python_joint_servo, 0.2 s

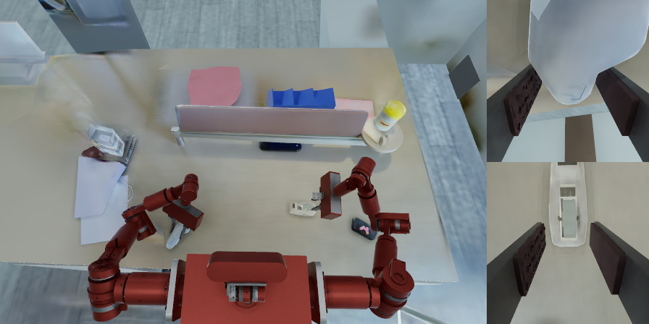R joints 151 -65 -114 -101 72 132 -32, 323 -282 110, 1 21 -98, 100 -9 -1, 36. L joints -124 -82 154 -103 -68 133 -59, 210 300 26, -51 30 -81, -51 -86 0, 45. Camera 16 3 1213, 41 1 -91, 2 -100 -1
right.servo_j([2.639, -1.131, -1.982, -1.755, 1.261, 2.311, -0.551])
right.gripper.move(0.036)
left.servo_j([-2.166, -1.439, 2.692, -1.800, -1.190, 2.324, -1.033])
left.gripper.move(0.045)

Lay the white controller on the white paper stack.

left.servo_j([-2.183, -1.438, 2.681, -1.812, -1.223, 2.341, -1.054])
left.gripper.move(0.036)
